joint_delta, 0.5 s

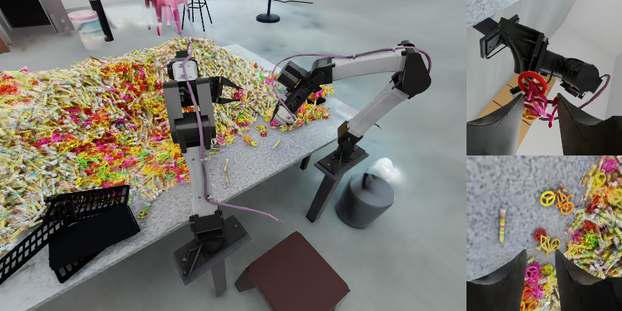R joints 38 69 51 -44 -14 -84, 222 -127 136, 20 47 -86, 77 46 43, 32. L joints -23 109 98 -54 63 -53, 299 8 271, -16 -90 -41, 34 -44 83, 37. Camera -263 416 686, 57 -40 -72, -57 -82 0

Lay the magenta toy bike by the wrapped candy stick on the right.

R396331358735250325512 L496500503499504494494
